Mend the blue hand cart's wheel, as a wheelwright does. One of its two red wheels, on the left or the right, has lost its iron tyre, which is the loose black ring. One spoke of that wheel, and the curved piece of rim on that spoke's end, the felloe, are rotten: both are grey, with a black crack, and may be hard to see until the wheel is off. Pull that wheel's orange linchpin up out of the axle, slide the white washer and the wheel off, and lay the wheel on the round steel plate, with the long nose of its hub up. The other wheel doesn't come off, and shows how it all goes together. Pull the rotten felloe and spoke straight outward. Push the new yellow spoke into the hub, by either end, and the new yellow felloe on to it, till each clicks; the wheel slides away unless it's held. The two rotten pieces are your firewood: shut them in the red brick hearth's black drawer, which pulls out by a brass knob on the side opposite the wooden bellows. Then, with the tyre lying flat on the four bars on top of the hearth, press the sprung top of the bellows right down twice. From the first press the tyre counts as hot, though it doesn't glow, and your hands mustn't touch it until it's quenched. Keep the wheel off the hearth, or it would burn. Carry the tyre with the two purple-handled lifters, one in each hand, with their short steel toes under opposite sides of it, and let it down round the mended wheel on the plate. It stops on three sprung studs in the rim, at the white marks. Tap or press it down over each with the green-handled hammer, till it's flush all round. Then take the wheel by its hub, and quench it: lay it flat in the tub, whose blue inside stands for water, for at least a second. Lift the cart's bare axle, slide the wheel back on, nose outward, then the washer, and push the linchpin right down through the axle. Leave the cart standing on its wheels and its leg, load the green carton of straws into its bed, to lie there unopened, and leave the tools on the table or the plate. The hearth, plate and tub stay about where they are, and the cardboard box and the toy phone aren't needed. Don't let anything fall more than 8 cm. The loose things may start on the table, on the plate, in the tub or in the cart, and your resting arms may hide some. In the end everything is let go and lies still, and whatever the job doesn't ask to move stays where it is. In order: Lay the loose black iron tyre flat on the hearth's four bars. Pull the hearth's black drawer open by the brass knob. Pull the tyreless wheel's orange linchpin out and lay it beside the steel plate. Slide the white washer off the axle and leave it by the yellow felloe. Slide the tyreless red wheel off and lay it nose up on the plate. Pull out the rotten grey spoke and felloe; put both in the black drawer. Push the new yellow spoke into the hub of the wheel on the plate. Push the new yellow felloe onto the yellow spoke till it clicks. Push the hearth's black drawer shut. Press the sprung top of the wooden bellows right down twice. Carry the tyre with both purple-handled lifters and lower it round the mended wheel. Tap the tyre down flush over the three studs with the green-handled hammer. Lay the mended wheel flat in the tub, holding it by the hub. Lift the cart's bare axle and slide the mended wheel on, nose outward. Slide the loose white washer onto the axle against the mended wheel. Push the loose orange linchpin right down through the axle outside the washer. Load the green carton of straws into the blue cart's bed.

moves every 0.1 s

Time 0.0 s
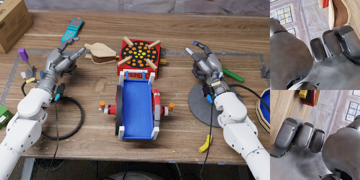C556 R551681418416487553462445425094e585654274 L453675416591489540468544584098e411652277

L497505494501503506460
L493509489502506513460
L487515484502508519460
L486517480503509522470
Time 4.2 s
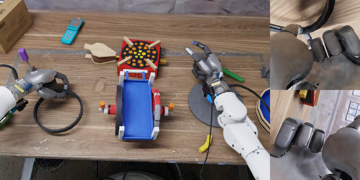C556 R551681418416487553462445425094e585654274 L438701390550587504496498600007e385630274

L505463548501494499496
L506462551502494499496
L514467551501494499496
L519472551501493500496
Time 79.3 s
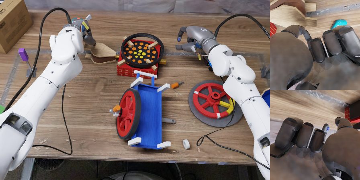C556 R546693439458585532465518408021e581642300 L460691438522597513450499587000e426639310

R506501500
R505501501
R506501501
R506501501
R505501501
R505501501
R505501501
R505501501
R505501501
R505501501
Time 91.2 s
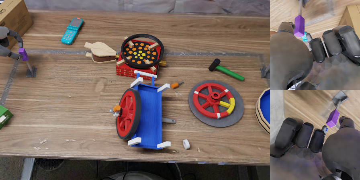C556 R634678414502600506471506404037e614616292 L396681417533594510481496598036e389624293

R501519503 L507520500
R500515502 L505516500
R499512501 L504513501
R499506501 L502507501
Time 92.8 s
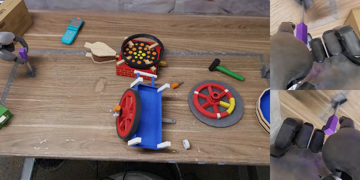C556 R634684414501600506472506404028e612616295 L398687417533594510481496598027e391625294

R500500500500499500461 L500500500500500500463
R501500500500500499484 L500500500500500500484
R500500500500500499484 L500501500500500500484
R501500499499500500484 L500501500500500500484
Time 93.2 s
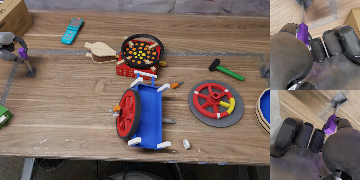C556 R633684415501600506472506404018e612616294 L398687417533594510481496598018e390625294

R502486499 L502486500
R500473500 L504472500
R484462505502499499490 L522464505501501499490
R471462505501498499490 L539466508501502500490
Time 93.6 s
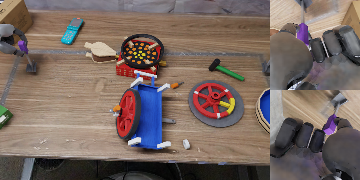C556 R629674415501600506472506404018e614615293 L403678418532594509481497598018e389624292

R457466505500496499490 L553473508501503500490
R455468506501496499490 L556477509501503499490
R451473507501496500490 L560485509500503499490
R448479507501496500490 L560490509
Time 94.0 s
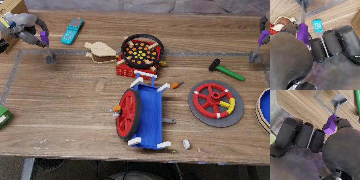C556 R611663418501600506476506403018e613617292 L424670421533594509483497599018e391627293

R444486508500496500490 L562491510501503500490
R443491508500496500490 L562493510501503500490
R442494508501496500490 L561494510501503499490
R443495508501497500490 L561494510500503499490
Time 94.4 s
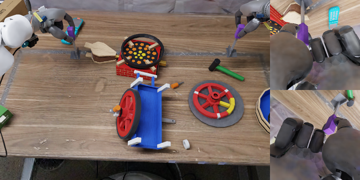C556 R590660421501600506480506402018e609620296 L448669425533594508486496599018e399631299

R442496507500497500490 L560494510
R441495507500496500490 L562493510501503500490
R442495508500496500490 L559494509501503500490
R443496508500496500490 L556495508500503499490
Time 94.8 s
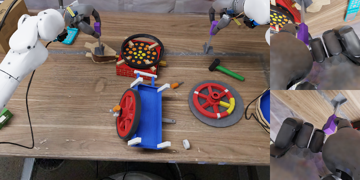C556 R568659425500600505484505401018e601623303 L471667428533594508489496599018e409633306

R442500508501496499490 L543502507
R442503508501496499490 L532509505
R445507506500496500490e477500517 L516515503
R451509506499496500490e478499516 L508516501
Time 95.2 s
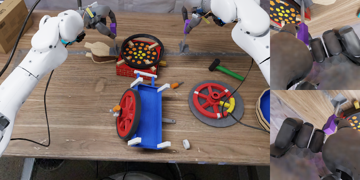C556 R546661428500600506489506401018e592625309 L482670430534594507490496599018e415634310

R465514505 L501510500
R474517504 L500505499
R487519502
R494517500
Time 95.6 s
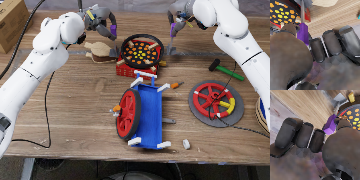C556 R537667430500600506491506401018e586626312 L482672430534594507490496599018e416634310

R500511499
R501505499
hold
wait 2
R496501500 L506501499501500501490
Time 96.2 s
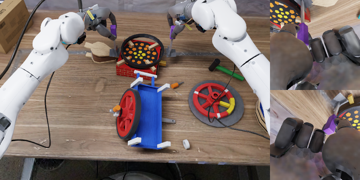C556 R536669429500600506490506401018e586627312 L482672430534594508490496599018e416634310

R491501500 L511502498502500502490
R487501499 L515502498
R488500499 L515501498
R493499500 L508500500
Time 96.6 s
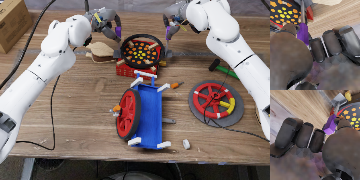C556 R532670429501600506490506401018e584628312 L487673429532594509490494599018e418635310

R497498500 L503498501
L500497501
L500498501
L500498501
L500498501
L500498501
L500498501
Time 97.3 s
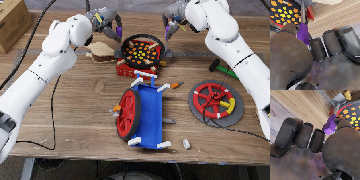C556 R532669429501600506490506401018e584627312 L487673429532594509490494599018e418635310

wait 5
R498500500
R497493500 L501492500
R496485500 L502484500
R503479495 L509478496
R511477490 L516478491
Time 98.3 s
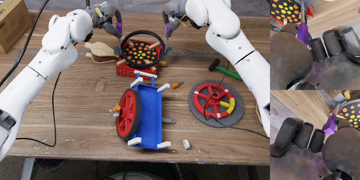C556 R533664428501600505490505401018e585626312 L488667429532594509489494599018e418635311

R521483485501501501490 L526483484501502500490
R526489481 L531487480
R528494478 L533492477500503499490
R528494477500501500490 L534496477499503499490
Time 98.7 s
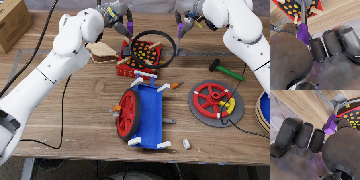C556 R543659420501600506489506401018e594627306 L498662422532594509490493599018e420636311

R528497477500501500490 L533498477
R528499477500502501490 L534499477500503500490
R529501477 L535501476500503500490
R529502476e529493473 L534503476499503499490
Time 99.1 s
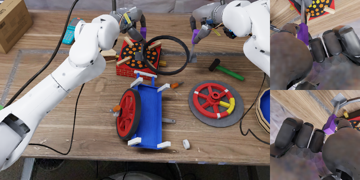C556 R554658411500600506487506401018e603627296 L509661414532594509492493599018e424638310

R530502476500501500490e529490472 L534503475499503499490
R530501477 L534502475
R530502477 L533502476500503500490
R530502477500501500490 L534502476500503500490
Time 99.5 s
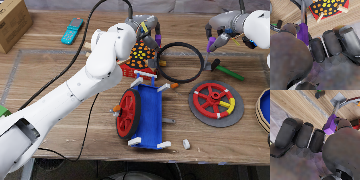C556 R565658402500600506485506401018e613624285 L521661405532594508494493600018e429640310

R530502476500502499490 L533503476
R530502476 L534502476499503500490
R529503477500501500490 L533503476499503500490
R529504477 L532502477
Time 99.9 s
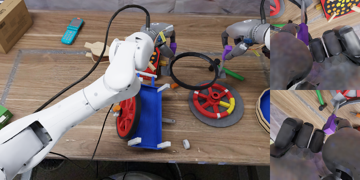C556 R576658393500600506484506402018e620620273 L532661397532594508496493600018e436642310

R529507476500502500490 L532505477500503499490
R530509476 L533508477500503499490
R528514475 L531513477499502500490
R526516477499501499490e501507471 L530516477499503500490
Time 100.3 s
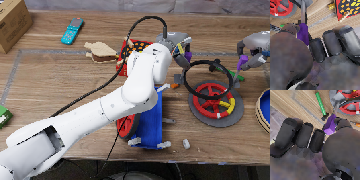C556 R587661385501600507482507402018e623617261 L544664389533594507498493600018e442643309

R517512484e498511482 L519512485
R512512488 L513513488
R512512491 L513514490
R512514490 L514515488
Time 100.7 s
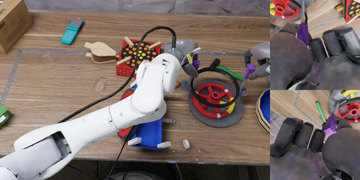C556 R593666380502600507481507402018e622620255 L549668385533594507499493600018e446645306

R507510492 L510511492
R503509496 L505511495
R500509499 L503511497
R499510499 L502512497
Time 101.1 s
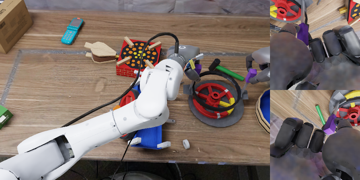C556 R594669379502600507481507402018e622621253 L551672384533594507499493600018e447646305

R499510498 L502511497
R499510498 L502510497
R499510499 L502510497
R499510499 L503510497
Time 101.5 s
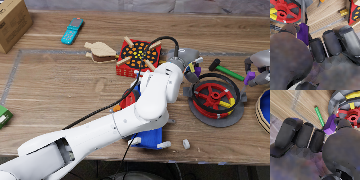C556 R594672379502600507481507402018e621622252 L551675384533594507499493600018e447647304

R499506498 L502507497
R498503499 L502504497
R498501499 L502502497
R498501500 L502502498
L502502498
L502502497
L502502497
L502502497
L502501497
L502501497
L502501497
L502502498
L502502498
L502501498
L502501498
L502501498
L502501498
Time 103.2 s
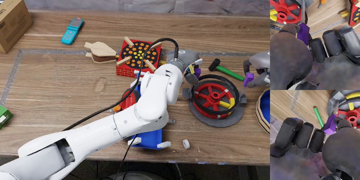C556 R594673379501600506481506402018e621622252 L551676383533594507499493600018e447648303

L502501498
L502501498
L502501498
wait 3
R502503499 L502505499
R504506499 L504509499
R504510499 L503512499
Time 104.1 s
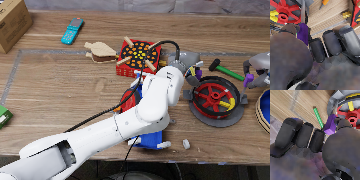C556 R594675379501600507481507402018e621622252 L552678383533594507500493600018e448648302

R503511499 L501511499
R501512498 L499511500
R501512499 L499511500
R501512499 L499511501
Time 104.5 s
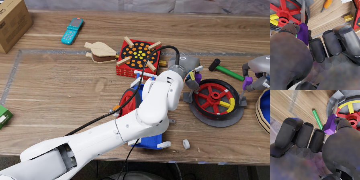C556 R595679378501600507481507402018e621623252 L553682383533594506500493600018e448649301

R501512499 L499510501
R501507500 L499506501
R502504500 L499503500
R502501501
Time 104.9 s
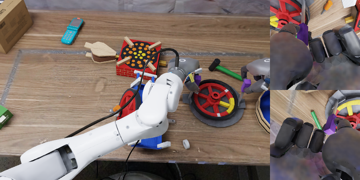C556 R595681378501600506482506402018e620624251 L553684383533594506500493600018e448650300

hold
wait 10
R510495499 L490496501
R519491498 L480492502
R522478507500504500490 L480474509
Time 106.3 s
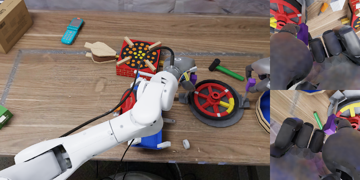C556 R599679378501600506480506402018e621623252 L548683383533594505500495600018e445649301

R519467515500507500490 L486459513
R520476535501511500490 L488453531
R522490550501514499490 L484460545
R522502554499514499490 L471469549501497501490
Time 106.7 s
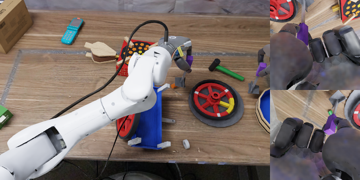C556 R609673391502600505464505407018e620622263 L543668394533594505500495600018e442643309

R520501557500513500490 L462474546501496501490
R518503555501514501490 L453483536501493500490
R515507551501514501490 L446490527501491500490
R510513539500510501490 L443497518500490500490
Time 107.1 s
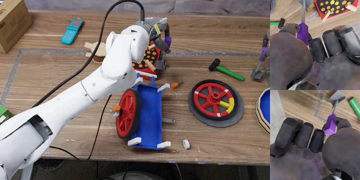C556 R617677411503600505447506416018e614626281 L525663407532594509491494599018e434639312

R507517529500508501490 L442500514500490500490
R504517515500504501490 L443501513500490500490
R499517505 L443500513500490500490
R499510500 L442500514501490500490
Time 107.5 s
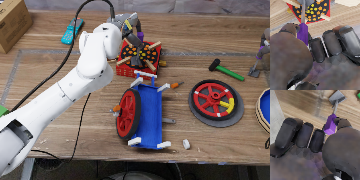C556 R619683417503600505442506418018e609628288 L502663413531594513477494597018e424640308

R499505499 L442500514501490500490
L442500514500490500490
L442500514500490500490
L441499514501490500490
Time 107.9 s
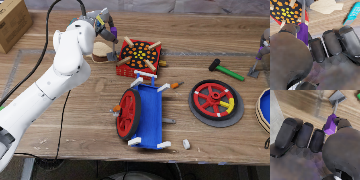C556 R619683417502600505442505418018e609628288 L480663419529594517465494593018e415639305

L441500514500490500490
L440501514500490500490
L440500514501490500490
L440504510500488501490
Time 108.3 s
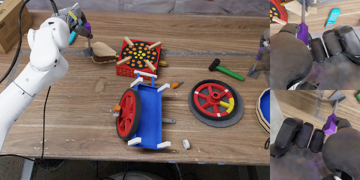C556 R619684416502600505443505418018e609628288 L457664424526594521452494588018e409638301

L440507507500487501490
L442512502500486500490
L442516497500485500490
L445522491500484500490
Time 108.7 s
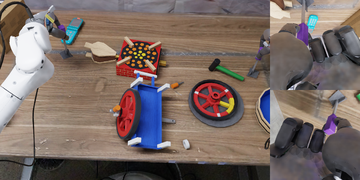C556 R619684416502600505443505418018e609628288 L434669425522594526436494576018e406639297

L447525487500484500490
L451527484499484500490
L454525484499484501490
L465523488500488501490
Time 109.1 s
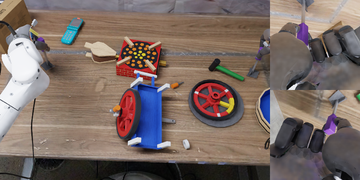C556 R619684416502600505443505418018e609628288 L416679420515594530421494561018e406643292

L474522491500491500490
L486520494500495500490
L494518497
L499510499
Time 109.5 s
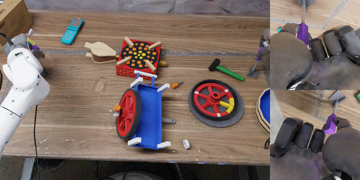C556 R619684416502600505443505418018e609628288 L411686418513594530418493556018e408645289

L499504500
hold
hold
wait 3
R500500500500500500520 L500499500500500500519
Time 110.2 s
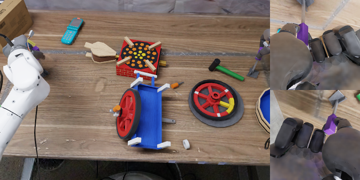C556 R619684416502600505443505418019e609628288 L410687418513594530417494556018e408646289

R500500500500500500520 L500499500500500500519
R500500500500500500514 L500499500500500500514
hold
hold
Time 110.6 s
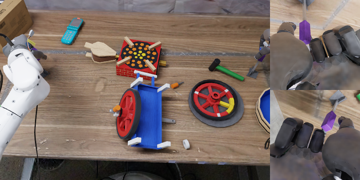C556 R619684416502600505443505418033e609628288 L411686419513594531417494556032e408645289

hold
hold
R499487499 L499486497
R499473498 L498472494
R500468483503500503500 L505456495
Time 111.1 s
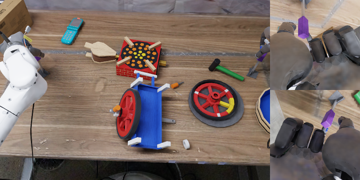C556 R617678415501600505443504418033e611627285 L410680416514595530417495556032e405643290

R500470467505500506500 L513450495
R495486454506499510500 L524449495
R487495452507498513500 L529450494501502501500e495484518
R478511465508497516500 L541462491502506501500e501491514
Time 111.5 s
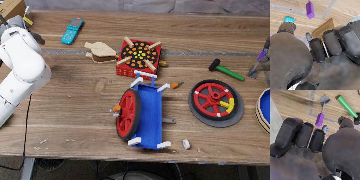C556 R612671401484597516445504417033e616628268 L419660413513594530418493556032e401636295

R470520481509497518500 L549475488502507500500
R470534499507498516500 L553490485501509501500
R476540514505499512500 L557498485501510501500
R481540522503499509500e485515519 L556502483501510502500
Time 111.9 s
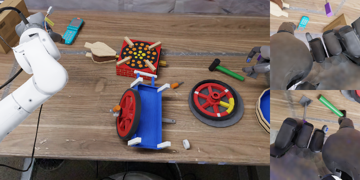C556 R601684402465590525447503415033e611637263 L438654407515594532425490565032e405638297

R484535524503499507500 L557504482500511501500
R489527522502499504500 L557505482500511501500
R490523519501499504500 L556502483501510501500e528522495
R493515516502500503500 L556502483501510501500e533526491
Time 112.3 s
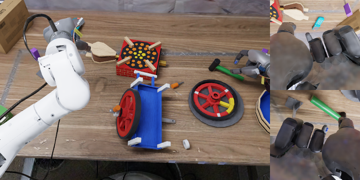C556 R597695410459587527448502415033e606640271 L460654400517593531435486575032e413644297

R495512512 L555506481500510500500
R497506506 L554503482501510501500
R499500503 L555502482501510502500e535520489
R500498502 L556503482501510501500e540522484
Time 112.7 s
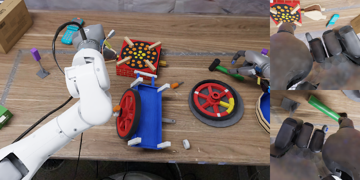C556 R596698412459587528447502415033e604641273 L482654393519593531447483583033e425651294

R500498502 L554506481500509500500
L552509482501511502500
L554513482501513502500e524513482
L552522482501515502500e518513477
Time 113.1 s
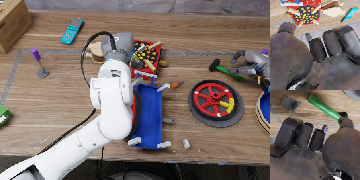C556 R596697412459587528447502415033e604641273 L503657386522593531462480590033e434656289

L549529482500515502500
L540532484501515503500
L537532486502515503500
L528530488502512503500
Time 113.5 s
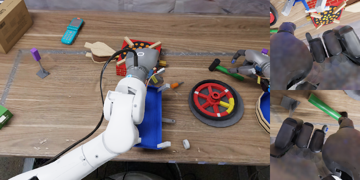C556 R596697412459587528447502415033e604641274 L520668381526592528482476595033e434658283

L524526490501511503500
L517519492500508502500
L512514495500505502500
L507508497500503501500
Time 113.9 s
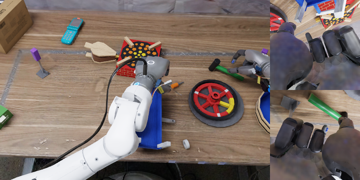C556 R596697412459587528447502415033e604641274 L526674378526593527492475596033e433658282

L503505498
hold
hold
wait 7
R496507502500502501500
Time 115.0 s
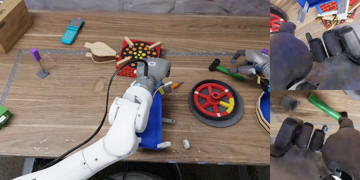C556 R596697412459587528447502415033e604642274 L526675378526593526493475597033e433658282

R491515505500504501500
R487518505
R488517505500502500500
R493512505
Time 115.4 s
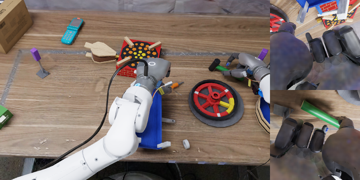C556 R592704414460587530444502417033e600644275 L526675378526593526493475597033e433658282

R494510504
R497504503
R498500502
R499498501
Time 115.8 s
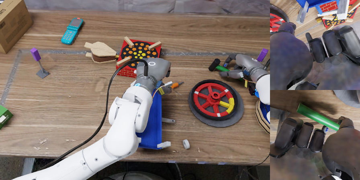C556 R591706415460587530443502418033e599645277 L526675378526593526493475597033e433658282

hold
hold
hold
R500500500500499500465
R500500500500500500465
